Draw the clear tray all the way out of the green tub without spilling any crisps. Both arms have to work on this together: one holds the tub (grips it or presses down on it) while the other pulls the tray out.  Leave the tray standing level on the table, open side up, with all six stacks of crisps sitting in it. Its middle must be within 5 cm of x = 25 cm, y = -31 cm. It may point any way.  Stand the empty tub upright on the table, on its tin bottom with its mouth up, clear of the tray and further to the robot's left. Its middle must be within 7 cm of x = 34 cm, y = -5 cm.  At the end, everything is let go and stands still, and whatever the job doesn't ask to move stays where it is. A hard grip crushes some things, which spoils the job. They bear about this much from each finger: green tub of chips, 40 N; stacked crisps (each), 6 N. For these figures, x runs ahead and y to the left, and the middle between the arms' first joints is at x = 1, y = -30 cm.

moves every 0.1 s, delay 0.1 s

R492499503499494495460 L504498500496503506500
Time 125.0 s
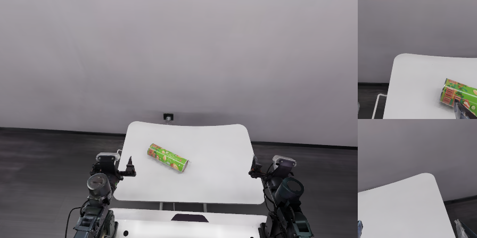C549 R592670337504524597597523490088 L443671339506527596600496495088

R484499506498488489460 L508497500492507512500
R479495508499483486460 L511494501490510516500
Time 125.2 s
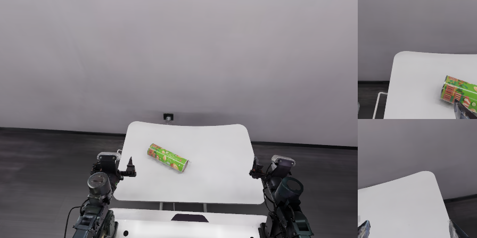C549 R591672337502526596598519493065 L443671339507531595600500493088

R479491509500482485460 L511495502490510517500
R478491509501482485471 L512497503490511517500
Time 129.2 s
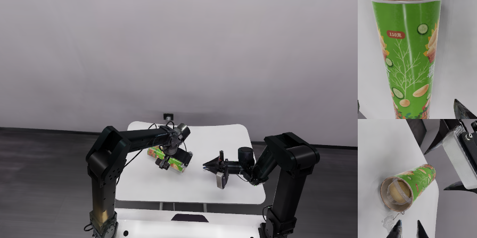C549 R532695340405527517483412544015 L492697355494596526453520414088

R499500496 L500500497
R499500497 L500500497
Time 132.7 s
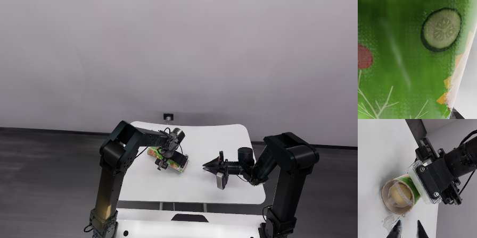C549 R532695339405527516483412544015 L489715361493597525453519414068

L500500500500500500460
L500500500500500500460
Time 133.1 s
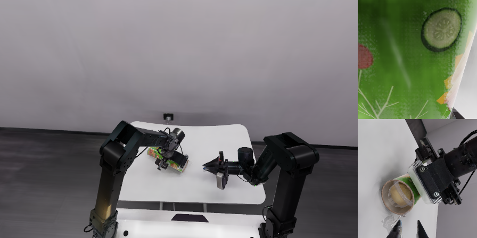C549 R531695339405527515483412544015 L489715361493597525453519414068

R477500501508498500500 L482491487493494499490
R468500503511498500500 L475491484491490498490
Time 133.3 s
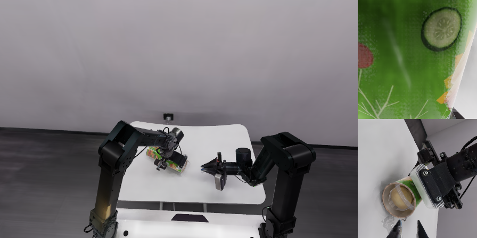C549 R528696338404526513482411542015 L487714360493597521455516412068

R463500504513498501500 L473492482490489497490
R463500504514498501500 L473492481490489497490
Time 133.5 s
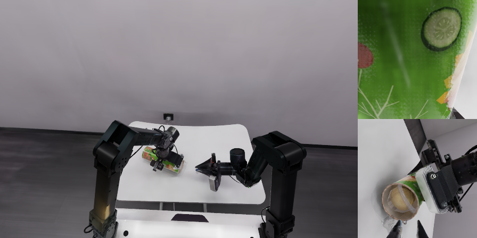C549 R521696338404525512481409536015 L481713356493599515461511409068

R470499505512499501500 L479493483492491498490
R470499504512499500500 L479493483492491498490
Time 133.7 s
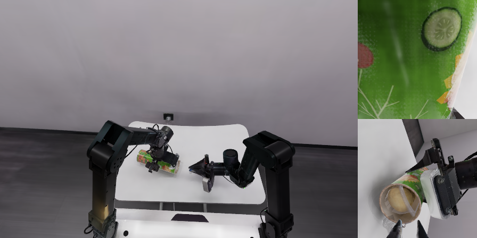C549 R514696338403523511480406529015 L476712353493599508467506406068

R469499504512499500500 L478493483491491497490
R469500503512498500500 L478493484491491497490
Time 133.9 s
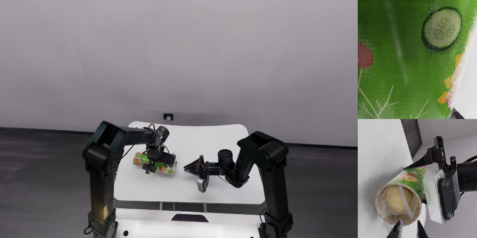C549 R508697338403523510480405522015 L472711350494600503472501404068

R483499505508500500500 L488495490495495498490
R487499505507501500500 L492496491496496499490
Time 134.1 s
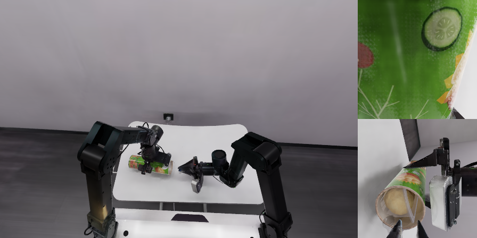C549 R503697337403522509480404517015 L468710348496600498478497403068

R486500504507500500500 L491495491496496498490
R484500503507500500500 L489495491495495498490
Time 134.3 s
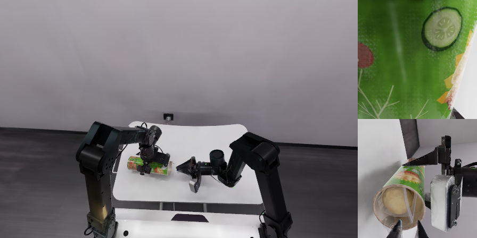C549 R501697338403522509479403514015 L467710347497600496479495402068

R487499503507500500500 L491495491495496499490
R490500503506501500500 L494496493497497499490
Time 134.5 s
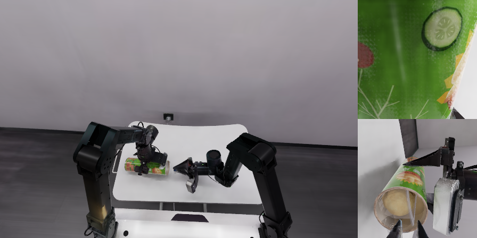C549 R497697338403521508480403510015 L464710345497600493483492402068

R493500504504501500500 L496496494498498499490
R494500504504501500500 L495497495498498499490
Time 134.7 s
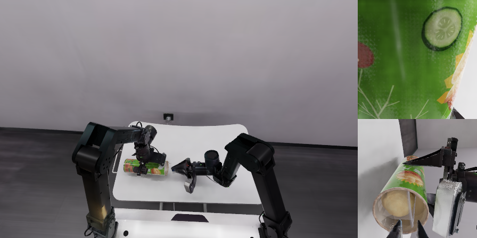C549 R496697337403521508479402508015 L463709344498600491484491402068

R493499504505501500500 L496497495497498499490
R493500503504501500500 L495496494497498499490
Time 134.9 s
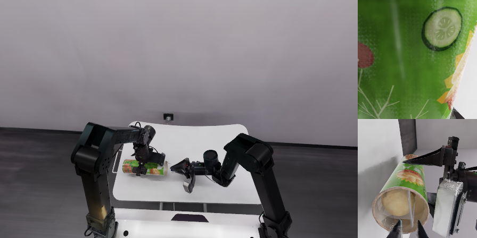C549 R494697338403521508480402506015 L462709344498600490486490402068

R493499503504501500500 L495496494497498499490
R496499504503501500500 L497496496
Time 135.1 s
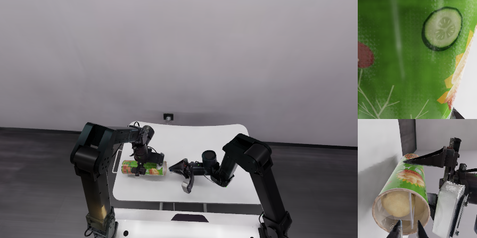C549 R493697337402521507480402505015 L461709343499599489487489401068

R498499503503501500500 L500497497
R500500503 L501497498
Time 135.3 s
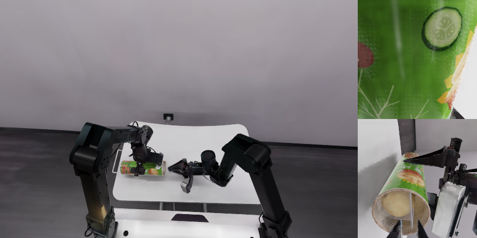C549 R492697338402521507480402504015 L461709343499599488488488401068

R500500503 L501497498
R500499504 L501497498
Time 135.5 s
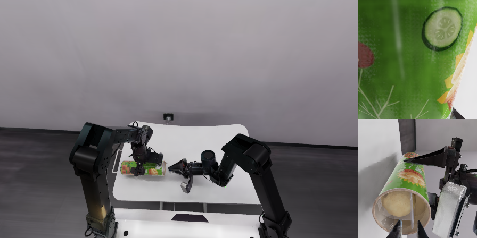C549 R492697338402521507480402504015 L461709343499599488488488401068

R500499503 L501497498
R500499503 L501498499
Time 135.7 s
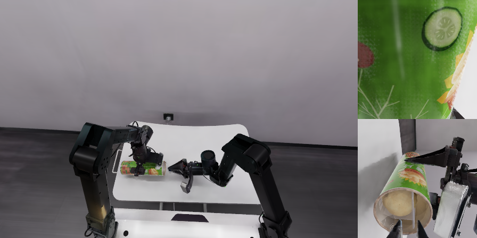C549 R492697338402521508479402503015 L461709343499599487488487402068

R500499502
hold
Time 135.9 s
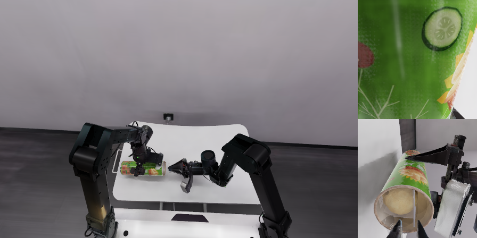C549 R492697338403521508479402503015 L461709342499599487488487402068

hold
hold
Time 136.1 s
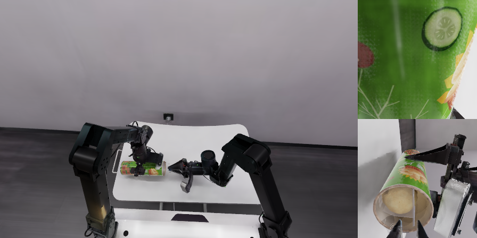C549 R492697338403521509480402502015 L461708342499599487488487402068

hold
R494501502
R488501504
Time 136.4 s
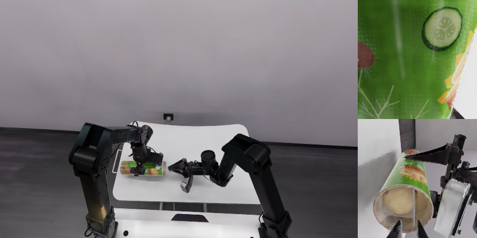C549 R492697339402520509480402502015 L461708342499599487488487402068

R488502504
R490504502
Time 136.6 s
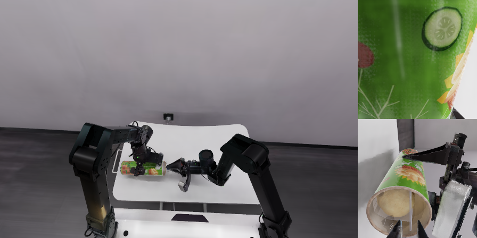C549 R489697339402520509480402501015 L461708342499599487488487402068

R492504501
R492503500
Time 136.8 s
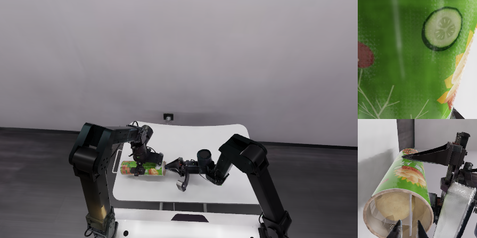C549 R488697340402520509480402501015 L461708342499599487488487402068

R495502500
R495503500
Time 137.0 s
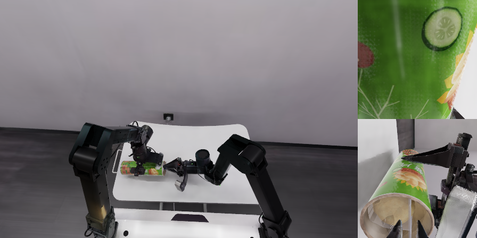C549 R486698340402520509480402501015 L461708342499599487488487402068

R494503500
R493503500
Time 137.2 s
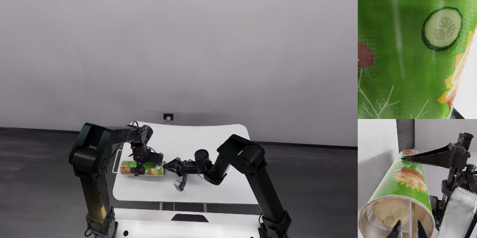C549 R485698340402520509480402501015 L461708342499599487488487402068

R495502500
R498502500
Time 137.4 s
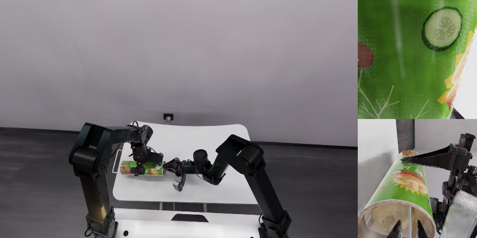C549 R484698340402520509480402501015 L461708342499599487488487402068

hold
hold
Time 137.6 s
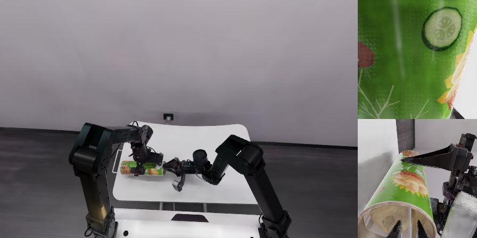C549 R484698340402520509480402501015 L461708342499599487488487402068

hold
hold
hold
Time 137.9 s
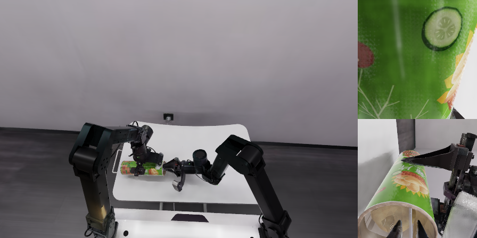C549 R484698340403520509480402502015 L461708342499599487488487402068

hold
R500501500500500500485
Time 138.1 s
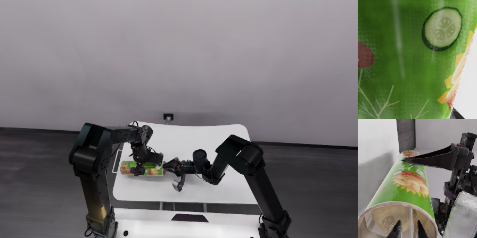C549 R484698340403521509480402502015 L461708342499599487488487402068

R500500500500500500485
hold
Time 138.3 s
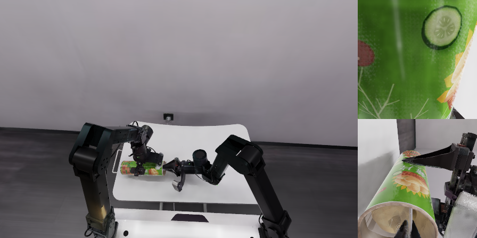C549 R484698340402520509480402502003 L461708342500599487488487402068

hold
hold
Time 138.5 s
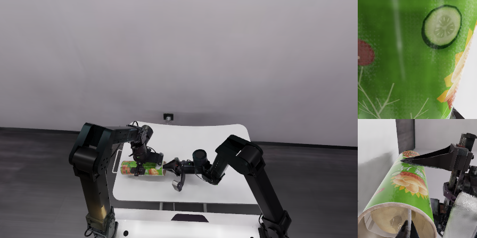C549 R484698340402520509480402502002 L461708342500599487488487402068

hold
R509499499
R518498498
R529495497
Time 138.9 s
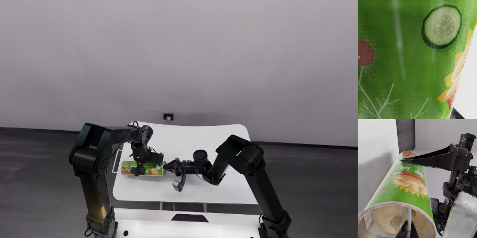C549 R485698340402520509480402502002 L462708342501599487487487402068

R536494496 L497500501
R530495497 L497500501
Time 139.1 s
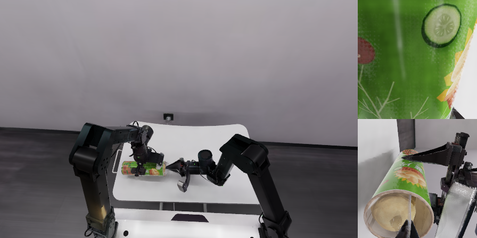C549 R491697339403520509480402503002 L462708342501599487487487402068

R529494496 L497500501
R534493497 L498500500
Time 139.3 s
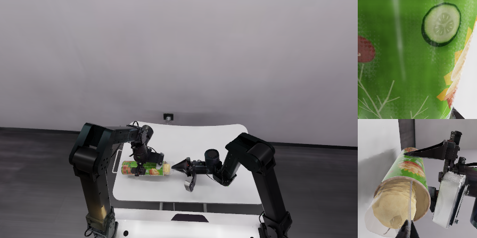C549 R497696339403520509480402503002 L462708342501599487487487402068

R530493496
R531493497
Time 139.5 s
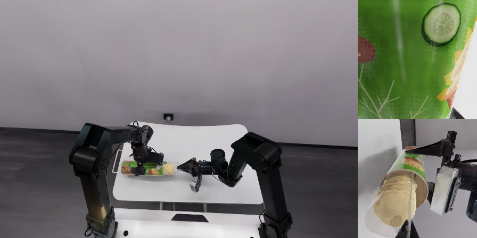C549 R503694338403520509480402503002 L461708342500599487487487402068

R534493497
R530494496
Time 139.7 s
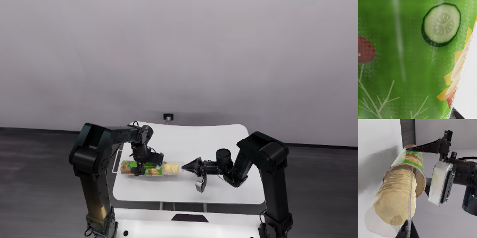C549 R509693337403520509480402503002 L461708342499599487487487402068

R530494496
R534493497
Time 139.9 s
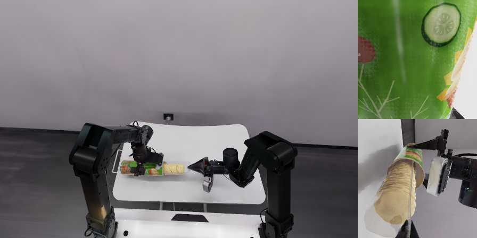C549 R515692337402520509480402503002 L461708342499599487487487402068

R531494496
R530494496
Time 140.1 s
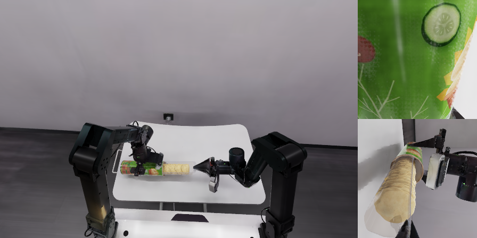C549 R522691337403520509480402504002 L461708342499599487488487402068

R533493496
R530493495
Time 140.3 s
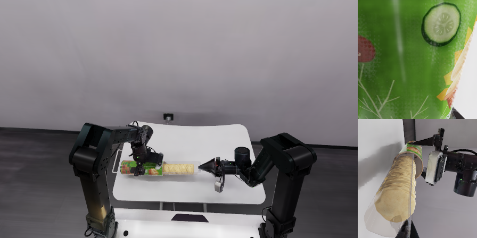C549 R528690336403521510480402504002 L461708342499599487488487402068

R523500496
R519507495501498500499
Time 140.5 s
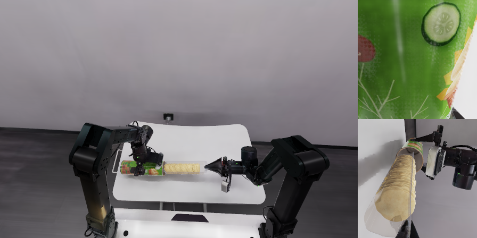C549 R534689336403522511479402505002 L461708342499599487488487402068

R511511493502496501499
R503512494502496502499
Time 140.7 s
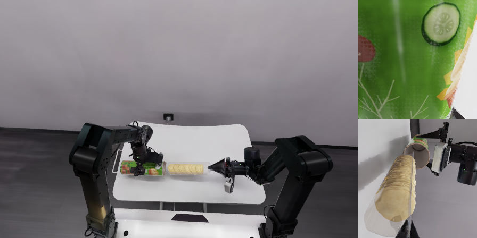C549 R537692336404524512477403505002 L461708342499599487488487402068

R500509496502496502499
R499501498504497503499
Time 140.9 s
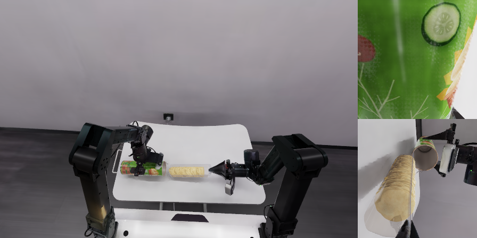C549 R538696335404525511476403506002 L461708342499599487488487402068

R499501497503497503499
R499501497502497503499
